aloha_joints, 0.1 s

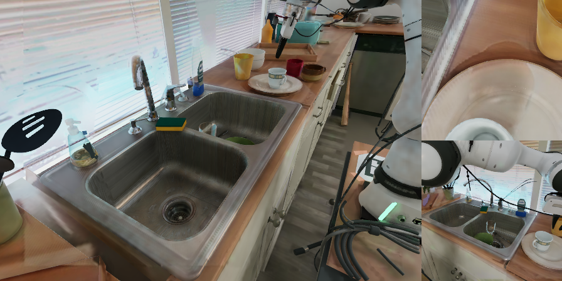R joints -33 28 -18 -80 24 108 -29, 528 -465 149, 20 17 -96, 33 -94 -10, 28. Camera 199 654 445, 45 -68 -58, -85 -53 -3
[-0.574, 0.496, -0.310, -1.391, 0.422, 1.879, -0.511, 0.42]

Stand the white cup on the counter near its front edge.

[-0.559, 0.524, -0.331, -1.340, 0.355, 1.811, -0.455, 0.43]
